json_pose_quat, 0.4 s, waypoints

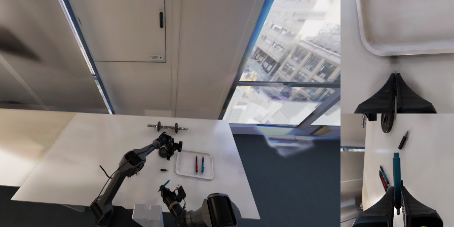R 136 9 82, 71 52 -48, -33 -37 -87, 9. L 401 -38 24, 9 -21 -97, -98 14 -12, 1. Camera -100 -42 952, 71 4 -71, 6 -100 1
{"right": {"position": [0.136, 0.009, 0.082], "rotation": [0.440, -0.788, 0.349, -0.253], "gripper": 0.009}, "left": {"position": [0.401, -0.038, 0.024], "rotation": [0.034, 0.645, -0.756, 0.111], "gripper": 0.001}}

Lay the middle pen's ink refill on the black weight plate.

{"right": {"rotation": [0.441, -0.789, 0.350, -0.247], "gripper": 0.000}, "left": {"position": [0.403, -0.039, 0.023], "rotation": [0.029, 0.645, -0.755, 0.114], "gripper": 0.020}}
